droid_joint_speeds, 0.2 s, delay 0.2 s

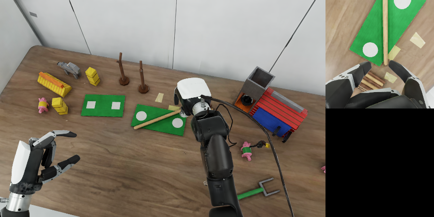R joints -40 1 11 13 -79 -2 52, 548 -14 72, 1 8 -100, 83 55 5, 29, tips -9 130 178, -6 181 173, -12 129 110, -34 125 105, -51 127 109. L joints 23 13 12 -41 23 -3 -7, 313 218 197, 50 -83 -25, 65 17 74, 50, tips 56 120 171, 51 191 164, 41 132 105, 62 129 97, 78 128 96. Camera 169 -42 764, 46 10 -88, 22 -98 0

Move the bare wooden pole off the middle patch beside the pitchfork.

[-0.05, 0.03, 0.18, 0.16, -0.07, 0.12, -0.07, 0.64, 0.000, 0.000, 0.000, 0.000, 0.000, 0.000, 0.000, 0.000, 0.000, 0.000, 0.000, 0.000, 0.000, 0.000, 0.000, 0.00, 0.00, 0.00, 0.00, 0.00, 0.00, 0.00, 0.51, 0.000, 0.000, 0.000, 0.000, 0.000, 0.000, 0.000, 0.000, 0.000, 0.000, 0.000, 0.000, 0.000, 0.000, 0.000]
